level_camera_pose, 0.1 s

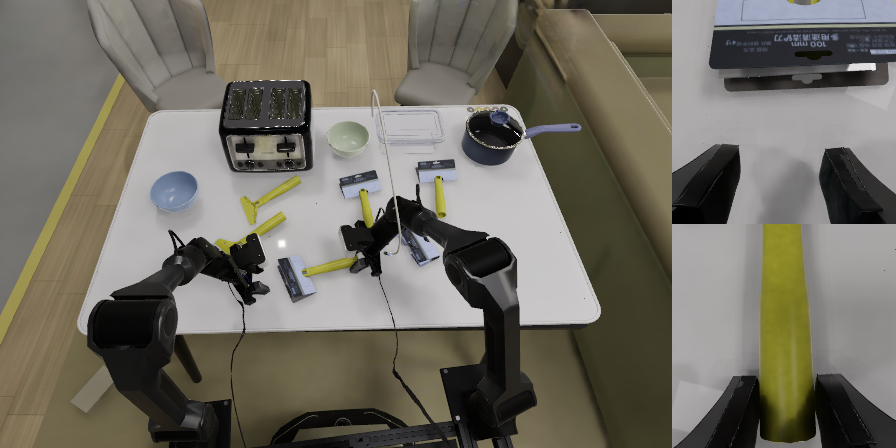R 46 889 452, -48 87 -14, -25 1 97, 27. L -184 870 392, 43 89 16, 36 -1 -93, 39. Camera 906, 0 84 54, 100 0 0
R512722363452587486475501597027 L454718348543589516536499407039

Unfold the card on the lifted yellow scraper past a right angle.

R511722362450586486476502597000 L455721346543589511533496406040
